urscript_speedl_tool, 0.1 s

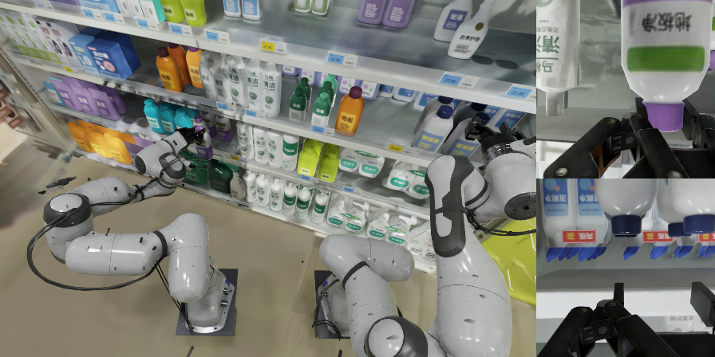R 617 564 608, 33 21 92, -94 0 34, 65. L -319 902 950, 45 30 84, -88 1 47, 36. Camera 1140, -1 80 60, 100 1 0

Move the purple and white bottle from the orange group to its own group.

speedl(in_tool([0.000, 0.000, 0.000, 0.00, 0.00, 0.00]), a=5) # right
rq_move(67) # right
speedl(in_tool([0.000, -0.004, -0.001, -0.02, 0.02, -0.03]), a=5) # left
rq_move(255) # left
